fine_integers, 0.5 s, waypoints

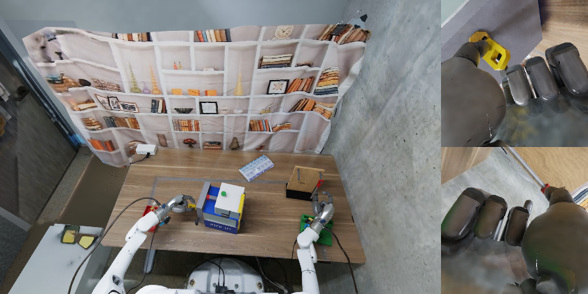R 587 -510 187, 99 11 -9, -11 99 1, 26, tips -54 -138 237, -51 -172 236, -21 -135 138, -1 -137 134, 13 -143 127. L 494 186 162, -17 -91 -37, 94 -4 -35, 7, tips -56 157 213, -58 173 213, -33 154 123, -15 157 118, 1 164 112. Camera -62 9 1343, 64 3 -77, 4 -100 -1
58749,-51044,18653,-840,16570,915,2587,-5369,-13845,23706,-5111,-17235,23612,-2070,-13496,13819,-73,-13675,13374,1337,-14277,12714,49412,18637,16187,14125,17288,-13313,681,-5645,15750,21269,-5813,17328,21325,-3270,15403,12336,-1465,15732,11765,109,16381,11243

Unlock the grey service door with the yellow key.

58741,-51078,18643,-834,16606,894,2764,-5356,-13870,23698,-5093,-17195,23598,-2070,-13496,13819,-73,-13675,13374,1337,-14277,12714,49282,18548,16261,12865,20128,-16020,0,-5649,15713,21280,-5813,17329,21327,-3270,15403,12336,-1465,15732,11765,109,16381,11243
